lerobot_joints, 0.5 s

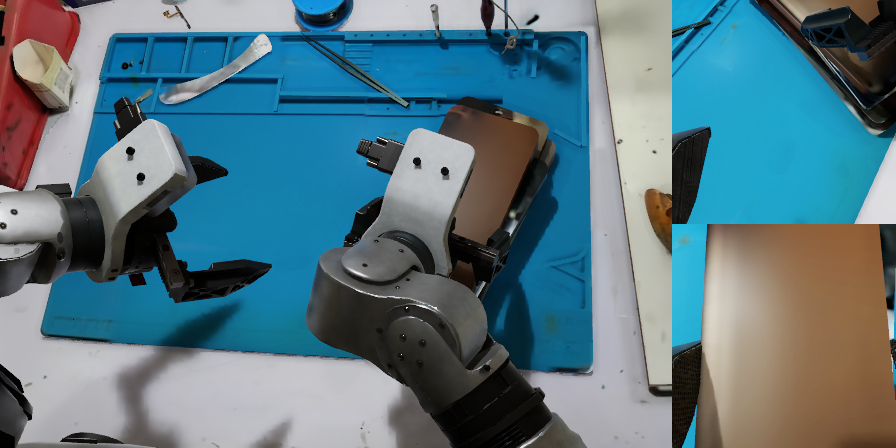R joints -16 -29 21 -30 85 35 -87, 270 -160 55, 61 -26 -75, -39 -92 1, 78. L joints -49 44 -27 -35 -84 74 18, 242 -14 135, 34 -67 -65, -88 -47 2, 82. Camera -1 -207 707, 38 19 -91, 6 -98 -18
{"right_j1.pos": -15.8, "right_j2.pos": -29.4, "right_j3.pos": 20.6, "right_j4.pos": -30.2, "right_j5.pos": 84.9, "right_j6.pos": 34.6, "right_j7.pos": -87.1, "right_grip.pos": 95, "left_j1.pos": -48.9, "left_j2.pos": 43.8, "left_j3.pos": -26.9, "left_j4.pos": -35.5, "left_j5.pos": -84.0, "left_j6.pos": 73.7, "left_j7.pos": 17.8, "left_grip.pos": 100}

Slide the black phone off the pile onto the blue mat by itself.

{"right_j1.pos": -2.8, "right_j2.pos": -44.6, "right_j3.pos": 4.8, "right_j4.pos": -39.3, "right_j5.pos": 96.4, "right_j6.pos": 36.4, "right_j7.pos": -79.6, "right_grip.pos": 73, "left_j1.pos": -54.0, "left_j2.pos": 35.7, "left_j3.pos": -31.7, "left_j4.pos": -27.1, "left_j5.pos": -96.2, "left_j6.pos": 74.6, "left_j7.pos": 37.5, "left_grip.pos": 100}
